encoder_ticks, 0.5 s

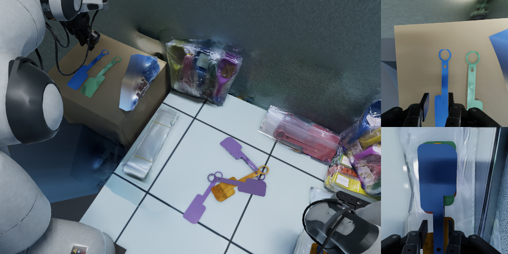R joints -7 0 -11 -160 3 156 -22, 352 -371 39, -3 3 -100, 3 -100 -3, 34. L joints 17 14 13 -104 3 124 32, 559 588 250, 5 13 -99, -8 -99 -14, 32. Camera 84 -38 954, 43 20 -88, 43 -90 0
1969,2044,1922,231,2080,3826,1794,34,2242,2202,2191,859,2087,3455,2410,32

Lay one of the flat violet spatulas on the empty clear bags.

1990,1961,1952,226,2060,3749,1929,38,2242,2202,2191,859,2087,3455,2410,32
